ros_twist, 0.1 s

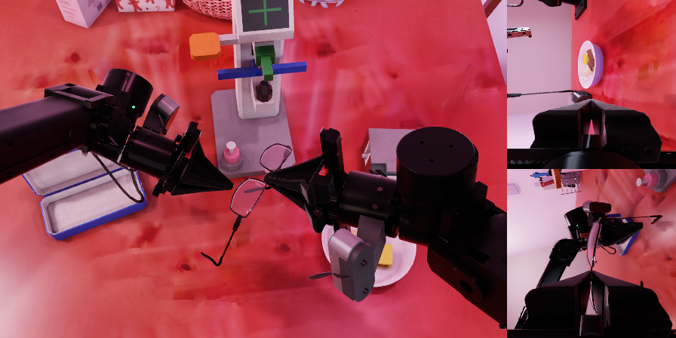R 254 -20 230, 39 86 -32, -29 -21 -93, 2. L 310 45 104, -20 -90 -39, -4 41 -91, 0. Camera 0 0 711, 48 1 -88, 2 -100 0

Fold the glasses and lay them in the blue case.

right_twist: {linear: {x: -0.025, y: 0.015, z: 0.008}, angular: {x: 0.06, y: 0.02, z: 0.29}}
right_gripper: {position: 0.000}
left_twist: {linear: {x: 0.000, y: 0.000, z: 0.000}, angular: {x: 0.00, y: 0.00, z: 0.00}}
left_gripper: {position: 0.000}
